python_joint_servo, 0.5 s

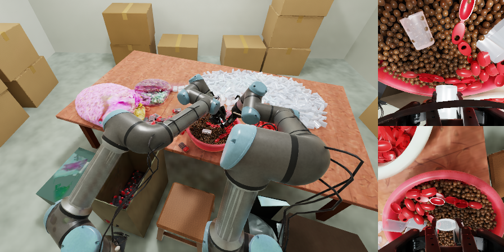R joints 75 -74 100 -124 -71 -69, 638 -248 171, 20 28 -94, -82 57 0, 36. L joints 54 -34 44 -101 -135 89, 650 -231 151, -40 -58 -71, 82 -58 1, 35. Camera -129 -55 952, 69 3 -73, 4 -100 0
right.servo_j([1.309, -1.290, 1.746, -2.156, -1.237, -1.196])
right.gripper.move(0.036)
left.servo_j([0.946, -0.593, 0.772, -1.761, -2.352, 1.559])
left.gripper.move(0.035)

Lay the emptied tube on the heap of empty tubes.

right.servo_j([1.310, -1.288, 1.747, -2.160, -1.236, -1.196])
right.gripper.move(0.016)
left.servo_j([0.946, -0.590, 0.763, -1.747, -2.354, 1.558])
left.gripper.move(0.055)
